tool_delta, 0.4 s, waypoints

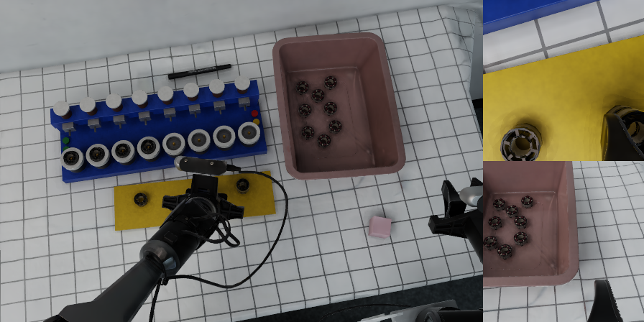R 339 719 184, -6 56 83, 100 -1 8, 37. L -63 908 207, 5 93 37, 99 0 -15, 24. Camera 953, 0 95 30, 100 0 0

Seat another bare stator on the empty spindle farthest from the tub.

R500500500500500500501 L557472447499501499490
